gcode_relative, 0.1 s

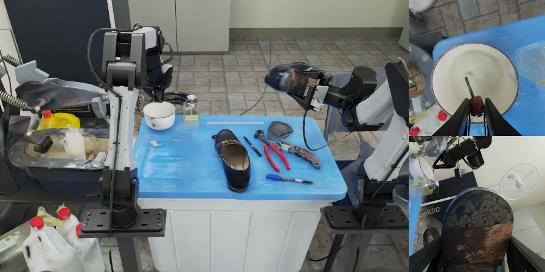R 311 -164 241, 53 84 9, 17 -21 96, 64. L 462 255 112, 19 -5 -98, -26 -97 0, 17. Camera -613 120 702, 82 -2 -57, -2 -100 0

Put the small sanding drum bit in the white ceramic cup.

T1 G91 G1 X0.0 Y0.0 Z0.0 A0.0 B0.0 C0.0 S24.3
T2 G91 G1 X3.8 Y0.0 Z-10.9 A0.1 B-0.3 C-0.1 S0.0
